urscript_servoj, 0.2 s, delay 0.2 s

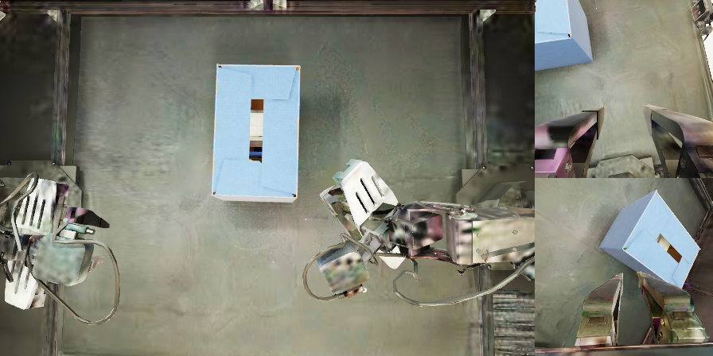R joints 5 -18 23 -16 54 -29, 15 -94 241, 18 51 -84, 72 52 47, 16. L joints -12 -43 35 1 68 -2, -44 235 259, -7 -47 -88, -98 17 -1, 39. Camera -11 -10 848, 10 1 -99, 1 -100 -1
servoj([0.0853, -0.3129, 0.4079, -0.2849, 0.9463, -0.5027]) # right
rq_move(178) # right
servoj([-0.2098, -0.7445, 0.6130, 0.0162, 1.1918, -0.0361]) # left
rq_move(63) # left

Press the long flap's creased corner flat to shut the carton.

servoj([0.1067, -0.4577, 0.4989, -0.1636, 1.0429, -0.3530]) # right
rq_move(133) # right
rq_move(62) # left
